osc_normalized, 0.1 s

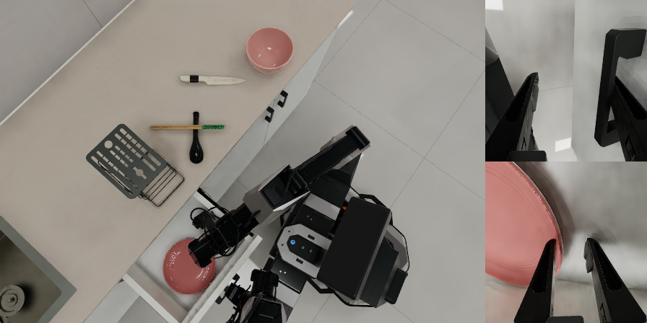R 233 139 -157, 15 33 -93, -41 -84 -36, 23. L 103 230 -148, 38 19 -91, 92 -18 35, 61. Camera 174 37 802, 11 -20 -97, -88 -47 0

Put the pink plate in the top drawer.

[0.003, -0.019, 0.155, 0.020, -0.007, -0.010, 0.53, 0.000, 0.000, 0.000, 0.000, 0.000, 0.000, -0.13]
